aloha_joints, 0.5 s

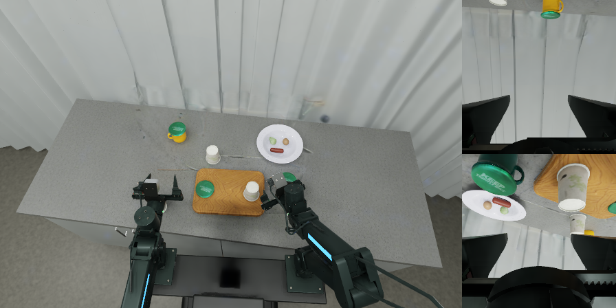R joints 18 59 14 10 -1 -11, 275 -159 187, 73 27 -63, -43 89 -11, 86. L joints -1 0 0 -2 0 -3, 247 252 296, 100 -1 -9, 1 100 -3, 86. Camera -150 -9 1169, 50 3 -87, 5 -100 0
[-0.016, 0.004, 0.000, -0.028, -0.003, -0.044, 1.00, 0.313, 1.031, 0.236, 0.171, -0.015, -0.190, 1.00]

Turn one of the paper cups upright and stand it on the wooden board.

[-0.016, 0.004, 0.000, -0.028, -0.003, -0.044, 1.00, 0.387, 1.378, 0.426, 0.127, -0.067, -0.240, 1.00]
